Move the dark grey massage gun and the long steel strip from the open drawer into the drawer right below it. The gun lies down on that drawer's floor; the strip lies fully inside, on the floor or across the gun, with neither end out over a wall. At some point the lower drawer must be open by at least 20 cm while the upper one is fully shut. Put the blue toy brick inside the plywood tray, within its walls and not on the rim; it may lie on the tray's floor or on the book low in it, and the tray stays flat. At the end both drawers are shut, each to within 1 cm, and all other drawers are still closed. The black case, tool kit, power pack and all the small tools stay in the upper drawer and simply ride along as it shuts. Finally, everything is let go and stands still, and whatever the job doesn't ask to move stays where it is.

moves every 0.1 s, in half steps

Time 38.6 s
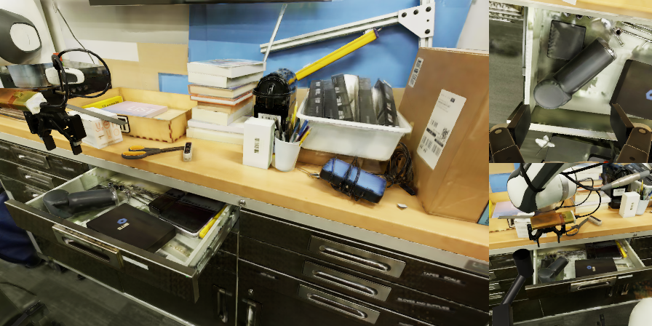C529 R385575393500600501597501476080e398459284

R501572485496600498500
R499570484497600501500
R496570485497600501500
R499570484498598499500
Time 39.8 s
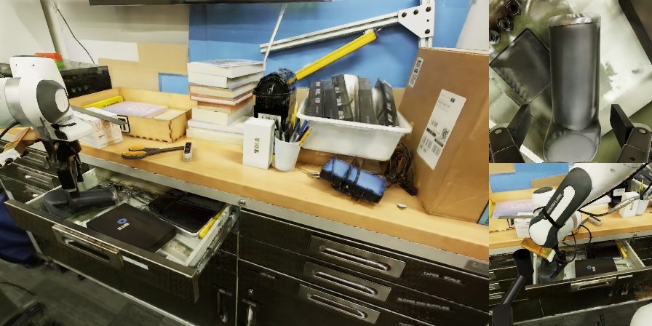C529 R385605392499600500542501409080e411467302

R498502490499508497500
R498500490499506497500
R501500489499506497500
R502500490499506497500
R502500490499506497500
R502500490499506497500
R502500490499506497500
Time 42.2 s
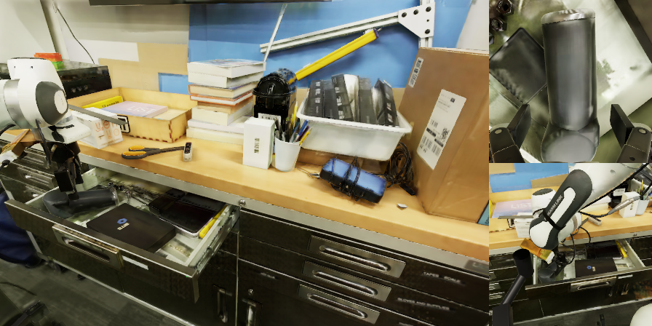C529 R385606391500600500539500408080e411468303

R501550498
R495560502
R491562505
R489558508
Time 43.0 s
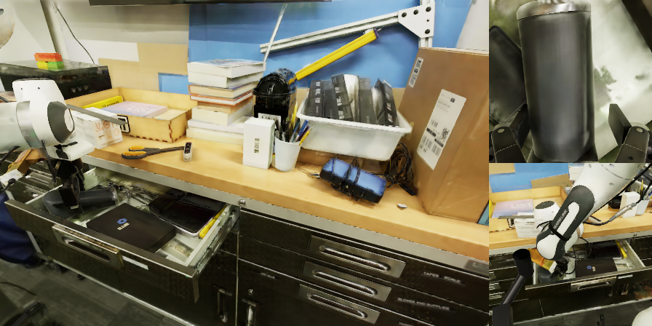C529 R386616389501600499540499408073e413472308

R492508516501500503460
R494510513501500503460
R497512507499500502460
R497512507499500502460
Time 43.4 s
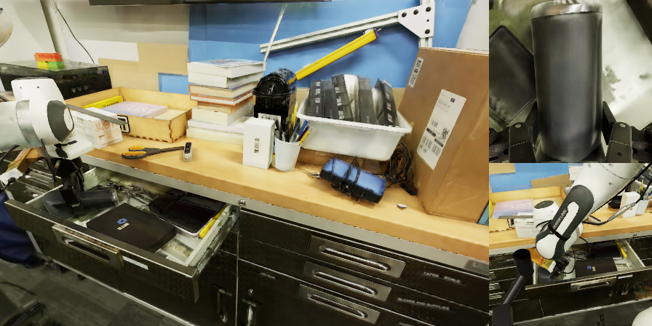C529 R385616390501600500540500408059e413471308

R496476505499500502460
R496440503
R496396500
R498356499
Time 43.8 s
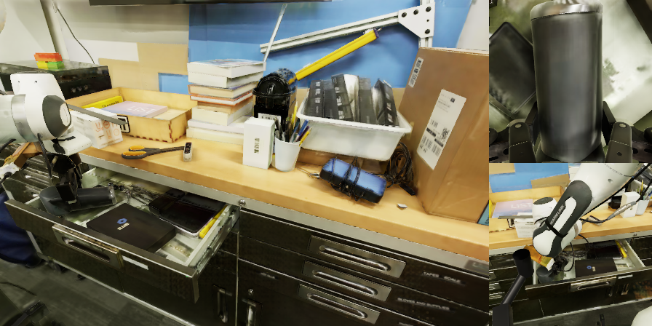C529 R384613390499600499538500408059e412470306

R506330496
R510322489
R524324478502490496490
R536330471501486498490
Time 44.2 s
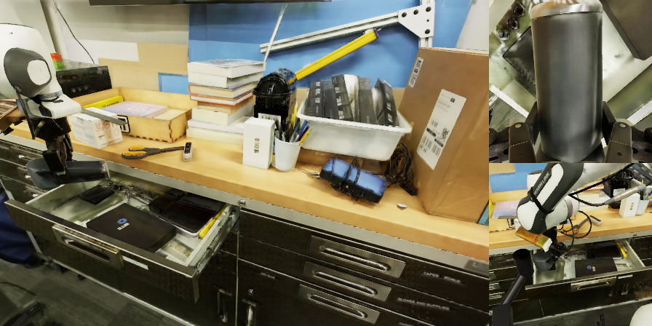C529 R384591390499600499538500407059e403461292

R577356450501476498490
R612382436501466498490
R643408422501458498490
R659424416502454501490
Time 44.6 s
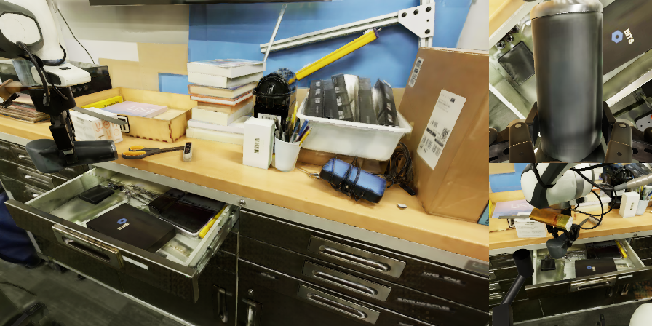C529 R397573383501600499549499413059e391457275

R666436430502456501490
R665442450503460504490
R664454491503468504490
R663464526500474504490
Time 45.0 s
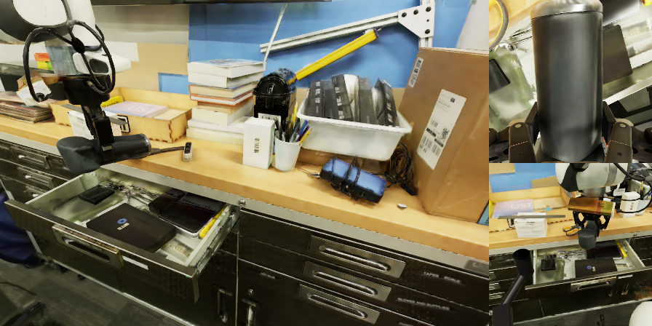C529 R424565374502600500564499423059e389456267

R661474562500482504490
R660482591497486505490
R663490610498490508490
R666496618498492508490
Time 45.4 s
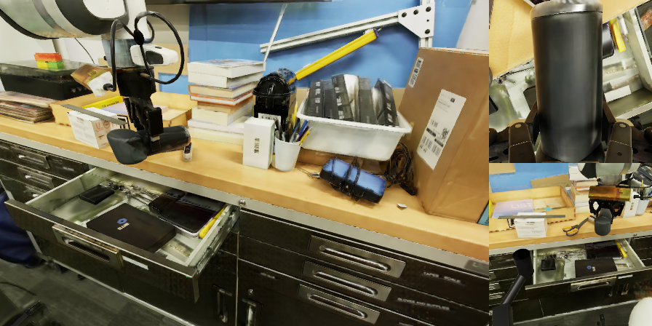C529 R450562382504600501567498426059e402457277

R669498620498492508490
R672496619498492508490
R655514608498492508490
R637534600498494508490
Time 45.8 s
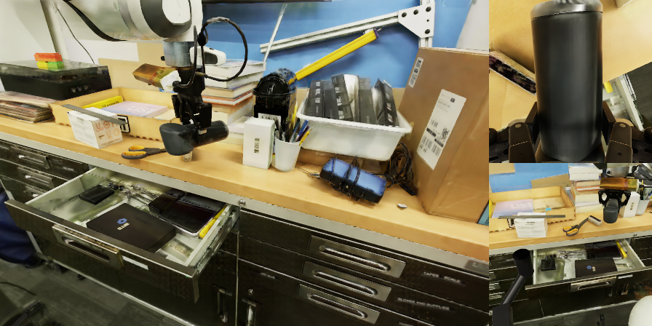C529 R473563395503600500568498426059e419464291

R595556576498494508490
R559568554498494508490
R531560537499492506490
R519544526501492503490
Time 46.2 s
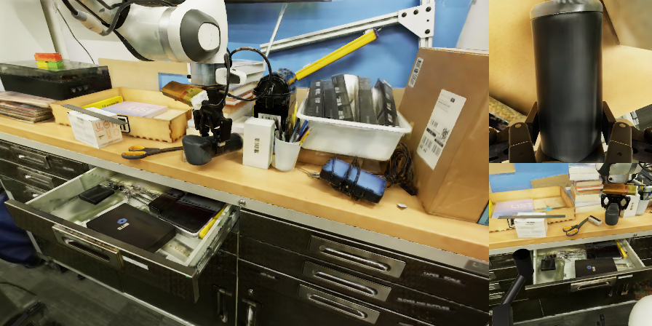C529 R481574401500600498568499426059e429472299

R516526523502492501490
R513514519504494500490
R513510519504494500490
R514510518504494500490
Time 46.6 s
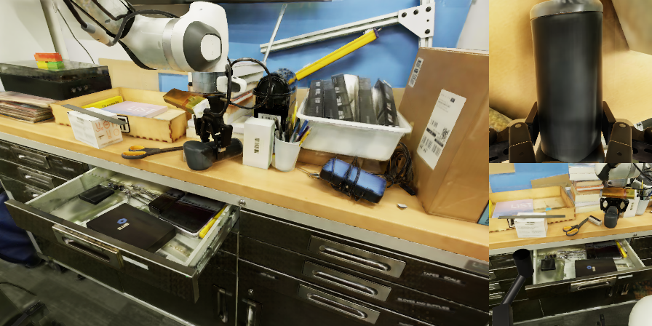C529 R481578402500600499568499427059e430473300

R513508515
R514508513
R512506512
R512506512
R512506512
R512506512
R512506512
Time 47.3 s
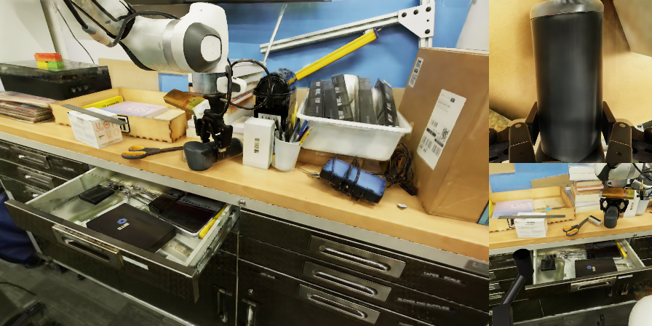C529 R481578402500600499569499427059e430473301

R513506510
R511506510
R507506508
R506506507
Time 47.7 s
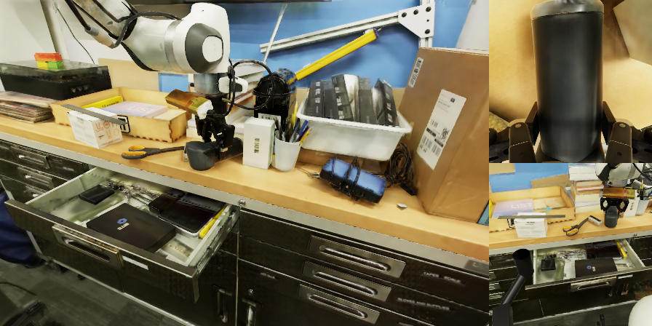C529 R482578403501600500570499428059e431474301

R505506504
R503504504
R501504503
R501504503
R501504503
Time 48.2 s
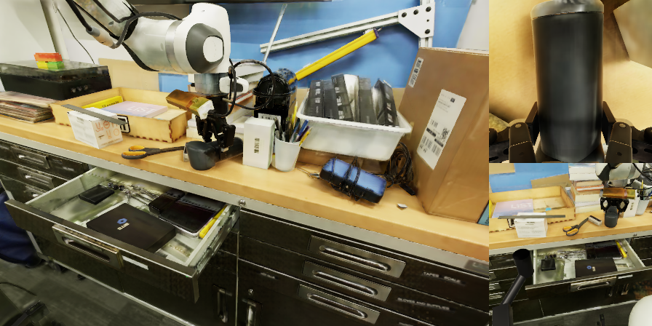C529 R483578403501600500570500429059e431474301

R501506503499500502521
R501506503499500502521
R501506503499500502521
R499506502499500502515
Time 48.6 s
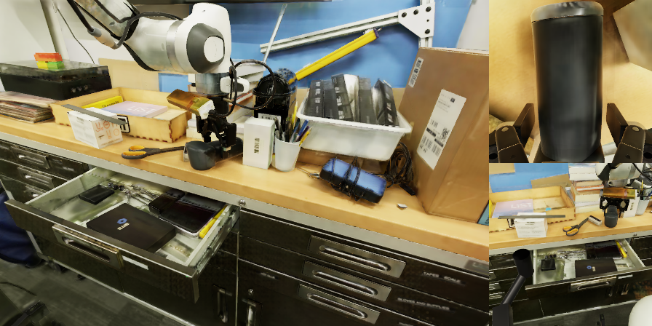C529 R483578403501600500570500428074e431474301

R498472499499500502507
R496436498
R490402484
R480378466
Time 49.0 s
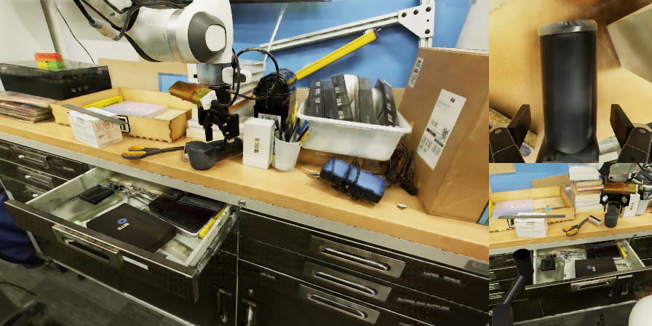C529 R485571405502600501570500429080e430473300

R452400415
R429432369
R409474327496500505460
R400504298494502504460
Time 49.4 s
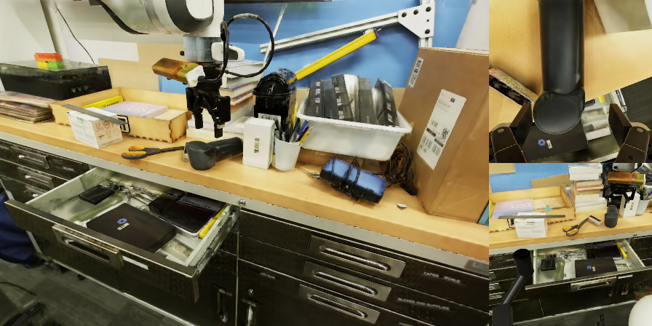C529 R478560393500600500571500429073e420465291

R394530293497502501460
R391546296500502500460
R392564301504492502460
R396576307505484504460
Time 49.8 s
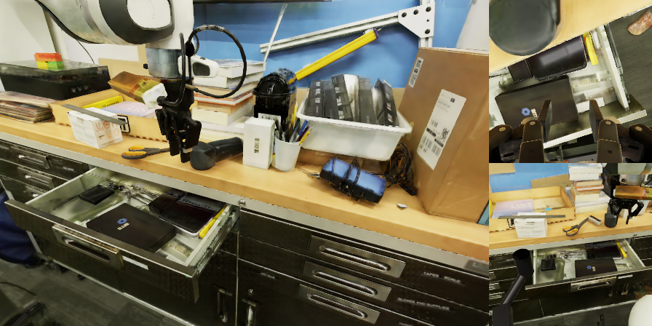C529 R466565372498600500572501430041e406457277

R406592314509472509460
R413602324512462512468
R417612333513456515477
R421614339515452516486
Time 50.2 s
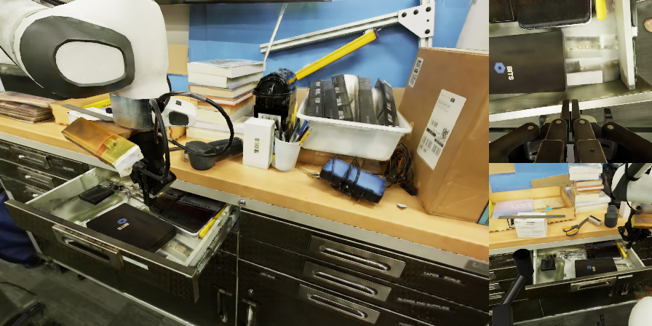C529 R454581346490599503585510448002e395455265

R430622363520460514495
R437628386524472511500
R454622425520484505500
R468616456514494502500
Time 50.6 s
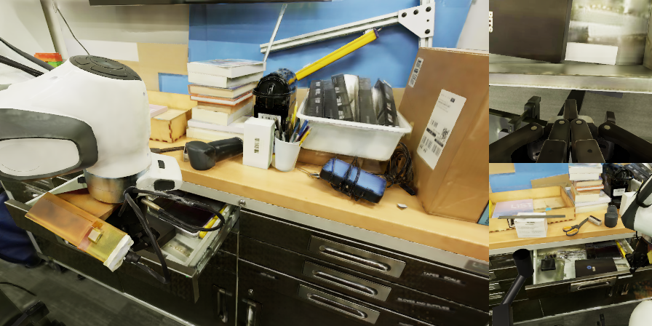C529 R448599332484598512591520463000e397455263

R484592488509498500500
R495572506
R501548516504502502500
R507528523
